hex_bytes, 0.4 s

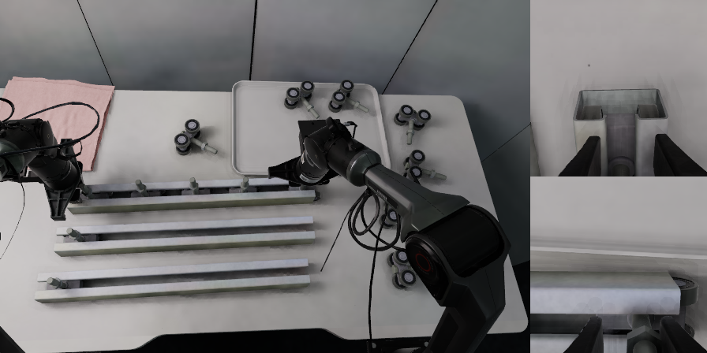R 148 772 355, -2 99 16, 99 0 10, 31. L -325 789 315, 0 100 1, -9 -1 100, 30. Camera 843, 8 90 42, 100 -9 0

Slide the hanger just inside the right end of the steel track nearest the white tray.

7E975C6997E4806820C4C8008008008008067EAB27
